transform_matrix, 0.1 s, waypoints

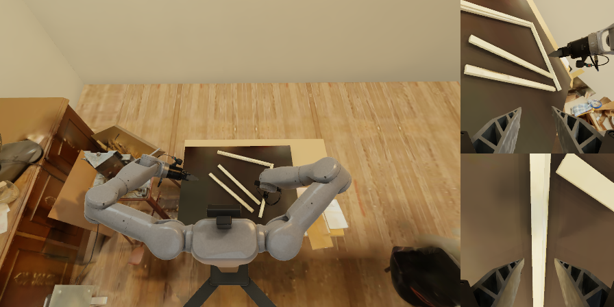R 330 -217 100, 22 -6 -97, 28 96 0, 32. L 336 162 215, -6 -86 -51, -52 -41 75, 33. Camera -155 -25 1392, 48 1 -88, 0 -100 -1
right matrix: -0.935 0.276 0.223 0.330 0.269 0.961 -0.064 -0.217 -0.232 0.000 -0.973 0.100; gripper: 0.032
left matrix: 0.850 -0.523 -0.063 0.336 -0.314 -0.406 -0.858 0.162 0.423 0.749 -0.510 0.215; gripper: 0.033

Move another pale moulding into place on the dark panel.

right matrix: -0.932 0.277 0.235 0.336 0.270 0.961 -0.061 -0.217 -0.242 0.007 -0.970 0.143; gripper: 0.033
left matrix: 0.848 -0.526 -0.064 0.337 -0.316 -0.406 -0.857 0.162 0.425 0.747 -0.511 0.215
